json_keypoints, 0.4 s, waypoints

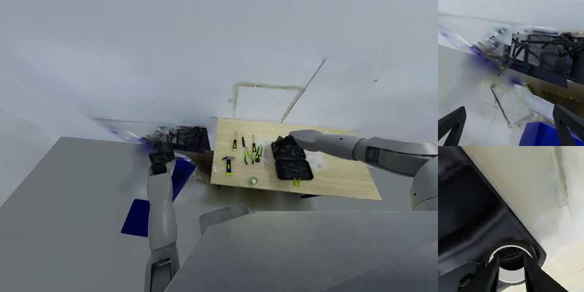R 499 -532 38, 24 3 -97, 75 63 20, 25. L 592 301 187, 77 11 -63, 1 -99 -16, 89. Base. Head -15 62. Camera 172 41 911, 45 -12 -88, -26 -97 0
{"right": {"points": [470.5, -535.2, 154.8, 481.9, -546.3, 33.7, 515.9, -517.7, 42.8]}, "left": {"points": [500.3, 287.6, 262.5, 593.2, 247.3, 178.0, 591.7, 355.0, 195.5]}, "base": [0.0, 0.0, 0.000], "head": [-0.264, 1.078]}

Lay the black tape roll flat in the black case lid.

{"right": {"points": [472.6, -538.8, 154.4, 469.9, -553.8, 31.1, 519.1, -513.5, 42.0]}, "left": {"points": [500.4, 287.5, 262.5, 593.2, 247.4, 177.9, 591.7, 354.9, 195.4]}}
